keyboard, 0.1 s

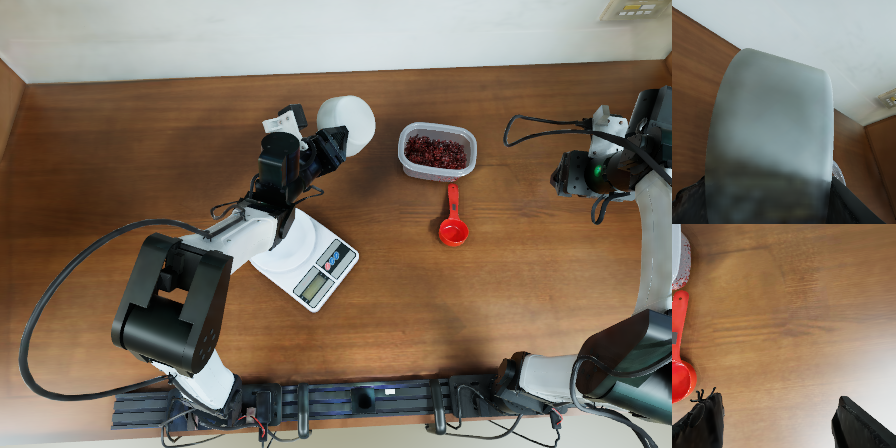R 396 656 358, 2 92 40, 99 3 -11, 45. L -6 696 474, 50 30 81, 64 -76 -12, 51. Camera 864, 0 92 39, 100 0 0

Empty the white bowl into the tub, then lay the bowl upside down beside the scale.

L> a15 f3 s1 k2 q1 l2 x6
